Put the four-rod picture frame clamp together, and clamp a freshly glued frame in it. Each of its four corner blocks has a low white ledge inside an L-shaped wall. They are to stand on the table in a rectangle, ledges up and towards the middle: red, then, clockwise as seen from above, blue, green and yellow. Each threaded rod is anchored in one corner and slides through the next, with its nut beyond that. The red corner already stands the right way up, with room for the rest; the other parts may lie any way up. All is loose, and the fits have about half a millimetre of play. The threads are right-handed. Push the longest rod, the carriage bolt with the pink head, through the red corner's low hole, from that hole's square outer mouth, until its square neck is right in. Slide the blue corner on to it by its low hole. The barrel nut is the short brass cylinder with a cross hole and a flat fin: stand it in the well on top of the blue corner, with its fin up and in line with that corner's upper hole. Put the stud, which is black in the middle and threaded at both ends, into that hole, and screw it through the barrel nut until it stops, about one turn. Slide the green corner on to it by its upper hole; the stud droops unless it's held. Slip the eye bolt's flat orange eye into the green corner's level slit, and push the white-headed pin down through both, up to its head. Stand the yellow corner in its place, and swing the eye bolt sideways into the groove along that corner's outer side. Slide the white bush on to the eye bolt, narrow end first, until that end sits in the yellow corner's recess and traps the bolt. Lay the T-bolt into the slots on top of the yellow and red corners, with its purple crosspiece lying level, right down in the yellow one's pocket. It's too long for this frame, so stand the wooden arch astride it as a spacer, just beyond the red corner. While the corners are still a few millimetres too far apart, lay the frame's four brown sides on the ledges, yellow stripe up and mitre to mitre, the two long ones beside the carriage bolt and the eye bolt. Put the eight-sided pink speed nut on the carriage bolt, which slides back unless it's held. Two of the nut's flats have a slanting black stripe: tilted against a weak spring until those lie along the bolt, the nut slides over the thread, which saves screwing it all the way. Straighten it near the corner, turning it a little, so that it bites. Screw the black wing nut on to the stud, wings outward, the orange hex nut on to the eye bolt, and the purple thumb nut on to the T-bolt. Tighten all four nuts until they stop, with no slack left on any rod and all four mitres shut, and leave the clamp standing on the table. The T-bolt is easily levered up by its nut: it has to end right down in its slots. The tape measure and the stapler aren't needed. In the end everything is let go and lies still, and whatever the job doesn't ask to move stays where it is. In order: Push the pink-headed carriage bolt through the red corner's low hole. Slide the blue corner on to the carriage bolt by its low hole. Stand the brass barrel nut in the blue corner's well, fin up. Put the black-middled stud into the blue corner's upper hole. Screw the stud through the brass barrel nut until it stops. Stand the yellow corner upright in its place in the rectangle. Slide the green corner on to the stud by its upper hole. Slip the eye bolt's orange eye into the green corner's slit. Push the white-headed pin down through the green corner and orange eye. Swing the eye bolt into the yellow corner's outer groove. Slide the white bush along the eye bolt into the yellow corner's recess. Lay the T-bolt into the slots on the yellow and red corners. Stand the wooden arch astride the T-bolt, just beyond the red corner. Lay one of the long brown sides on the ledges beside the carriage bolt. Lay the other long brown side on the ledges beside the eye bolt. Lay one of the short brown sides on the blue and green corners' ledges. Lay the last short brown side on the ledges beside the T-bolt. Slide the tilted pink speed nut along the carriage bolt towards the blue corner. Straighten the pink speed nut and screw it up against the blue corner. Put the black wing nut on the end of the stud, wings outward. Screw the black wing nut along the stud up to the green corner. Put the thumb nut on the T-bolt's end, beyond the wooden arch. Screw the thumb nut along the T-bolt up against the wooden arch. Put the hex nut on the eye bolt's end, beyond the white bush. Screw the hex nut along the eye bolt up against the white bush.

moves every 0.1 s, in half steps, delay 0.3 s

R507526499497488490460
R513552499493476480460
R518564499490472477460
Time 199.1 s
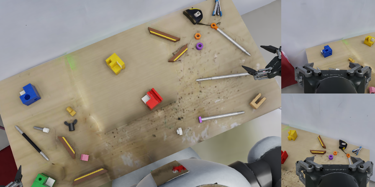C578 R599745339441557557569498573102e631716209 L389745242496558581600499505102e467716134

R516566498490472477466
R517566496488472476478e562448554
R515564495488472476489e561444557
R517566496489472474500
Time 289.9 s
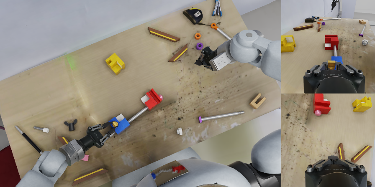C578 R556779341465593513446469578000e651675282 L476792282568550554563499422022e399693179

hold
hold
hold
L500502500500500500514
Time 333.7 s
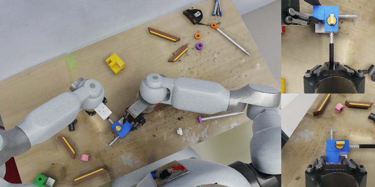C578 R486803276466587464429501571036e601727288 L458801298500600500431500428013e405677243

L506498502
L506498502
L506498502
L506498502
L506498502
L506498502
L504498502
L504498502
L504498502
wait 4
L504500502
L504502500
L505502498
L506502496
L506502496
L506502496
L503502497
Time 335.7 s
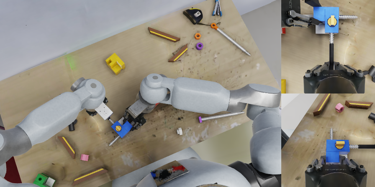C578 R487803276466587464429501571036e601727288 L459801298500600499430499428013e405677244

L504502495
L504502495
L505502493
L502502496
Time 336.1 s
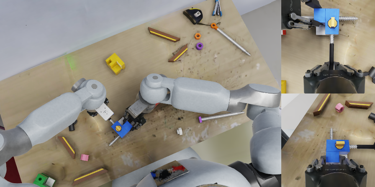C578 R487803276466587464429501571036e601727288 L460801297500600500430500428013e405677244

hold
hold
hold
hold
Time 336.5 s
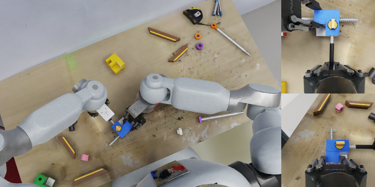C578 R487803276466587464429501571036e601727288 L461801297500600500430500428013e405677244

hold
L502502496
L505502493
L505502493
L505502493
L506502490
L510502487
L511504485
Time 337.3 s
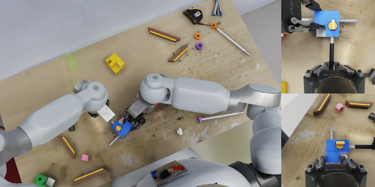C578 R487803276466587464429501571036e601727288 L461801296500600500430500428013e405677243

L506502490
L502502494
hold
hold
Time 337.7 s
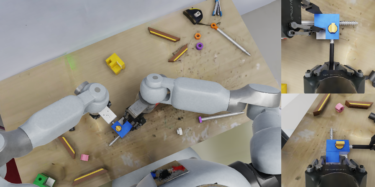C578 R487803276466587464429501571036e601727288 L463801295500600500430500428013e405677243

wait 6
L500500496507500494490
L501500492512500487490
L499502491519500480490
L499502491523502475490
L497504490526500474490
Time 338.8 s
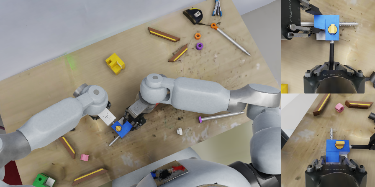C578 R487803276466587464429501571036e601727288 L463801294503600503430505428013e403677240

L497504492526500474490
L494506493524500473490
L493506495524500473490e484510418
L492506494524500473490e490514425
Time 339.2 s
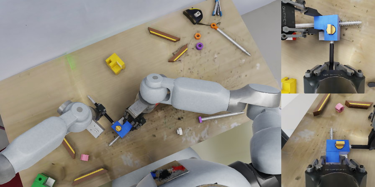C578 R487803276466587464429501571036e601727288 L463801295522595522433531432013e396677224

L490508494524498473490
L487508495526498474490
L484510496525498476490
L484512496525498476490
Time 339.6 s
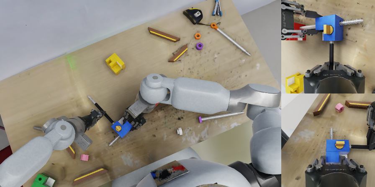C578 R487803276466587464429501571036e601727288 L464801295539584537441554440013e393678209

L483514495525500476490
L483514495523500475490
L483514495522498477490
L484512496524498478490
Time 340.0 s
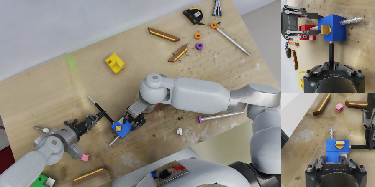C578 R487803276466587464429501571036e601727288 L464801295555564553456577453013e393682202

L487512499524500478490
L494504500518500483490e524550499
L497496501513498488490e518534492
L497496501507498494490
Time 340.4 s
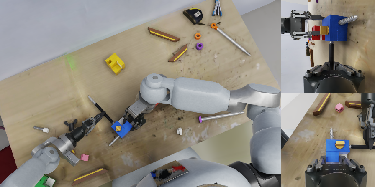C578 R486803276466587464429501571036e601727288 L464800295567536565476593472013e397692203

hold
hold
hold
R501500503500500500514 L497500501502500501514
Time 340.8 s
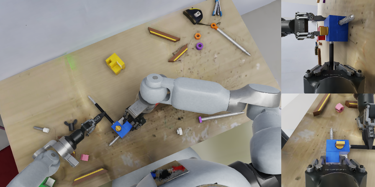C578 R486803276466587464429501571036e601727288 L464800295569526568484597480013e400698203

R501500503500500500514 L497500501502500501513
R502500501500500500512 L499500502500500500511
hold
hold
hold
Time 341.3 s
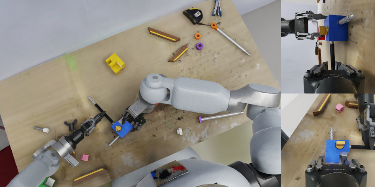C578 R486803276465587464429501571047e601727288 L464800295569526568484597480023e400699203

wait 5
R505478509
R510456517
R519444532504502502500
R529444536
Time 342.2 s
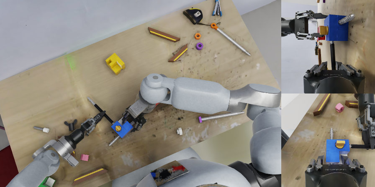C578 R487803276466587464429501571049e601727288 L464800295569526568484597480025e400699204

R530454532504500500500
R535472540509502499500
R546482545511504500500
R551488549511506500500
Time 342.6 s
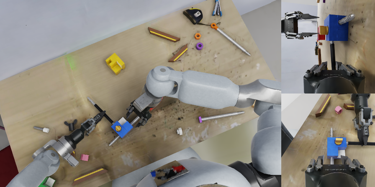C578 R492792281466587465430501571049e607722291 L464800295569526568484597480025e400699204

R553490545511504500500
R553490545511504500500
R552490547511504500500
R552490547511504500500
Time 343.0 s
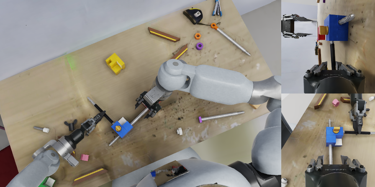C578 R502789291465589472432496573049e616717291 L464800295569526568484597480025e400699204

R553490550509504499500
R554490548509504499500
R553492550511506500500
R552492547511506500500
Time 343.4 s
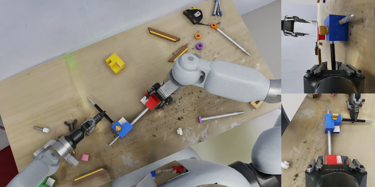C578 R513787300464591480433490574049e626710290 L464800295569526568484597480025e400699204

R554492548511504500500
R554490548511504500500
R556490549510506497500
R554492548510504497500
